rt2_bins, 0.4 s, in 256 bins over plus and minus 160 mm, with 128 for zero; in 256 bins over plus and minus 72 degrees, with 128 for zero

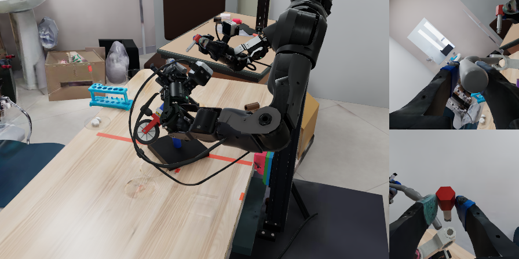R 304 -100 336, 44 70 56, 82 -57 7, 19. L 295 120 345, 37 -90 23, -53 -41 -74, 15. Camera -55 1004 776, 27 -79 -55, -95 -32 0

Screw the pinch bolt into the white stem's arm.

0 128 128 128 128 128 128 255 129 124 125 128 128 128 255
